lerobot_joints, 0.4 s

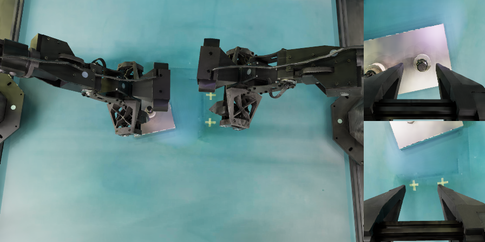R joints -3 -4 32 1 36 1, 20 -76 137, 3 43 -90, 100 -8 -1, 44. L joints 2 5 36 0 25 -1, 10 72 66, 1 -40 -92, -100 -4 1, 43. Camera -181 4 786, 22 -2 -97, 3 -100 3
{"right_j1.pos": -3.4, "right_j2.pos": -3.8, "right_j3.pos": 31.7, "right_j4.pos": 0.6, "right_j5.pos": 36.1, "right_j6.pos": 1.1, "right_grip.pos": 68, "left_j1.pos": 1.6, "left_j2.pos": 4.6, "left_j3.pos": 35.5, "left_j4.pos": -0.1, "left_j5.pos": 25.4, "left_j6.pos": -0.5, "left_grip.pos": 67}

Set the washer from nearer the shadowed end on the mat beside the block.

{"right_j1.pos": -3.8, "right_j2.pos": -3.9, "right_j3.pos": 32.7, "right_j4.pos": 0.8, "right_j5.pos": 36.1, "right_j6.pos": 0.5, "right_grip.pos": 68, "left_j1.pos": 1.3, "left_j2.pos": 6.0, "left_j3.pos": 36.5, "left_j4.pos": -0.1, "left_j5.pos": 22.2, "left_j6.pos": -0.2, "left_grip.pos": 67}
